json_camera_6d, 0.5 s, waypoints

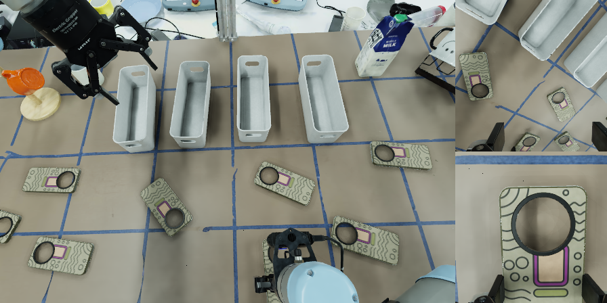R 127 300 576, 4 40 91, 100 -5 -2, 77. L -163 -118 442, 41 46 79, 74 -68 1, 88. Camera 693, -5 -41 -91
{"right": {"position": [0.127, 0.300, 0.576], "rotation": [-0.034, -0.914, 0.405, 0.999, -0.047, -0.022], "gripper": 0.077}, "left": {"position": [-0.163, -0.118, 0.442], "rotation": [-0.535, -0.575, 0.619, 0.736, -0.676, 0.009], "gripper": 0.088}}

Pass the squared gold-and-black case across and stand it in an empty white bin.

{"right": {"position": [0.095, 0.148, 0.542], "rotation": [-0.511, -0.858, 0.055, 0.809, -0.459, 0.369], "gripper": 0.037}, "left": {"position": [-0.094, -0.090, 0.453], "rotation": [-0.664, -0.066, 0.744, 0.330, -0.920, 0.213], "gripper": 0.088}}
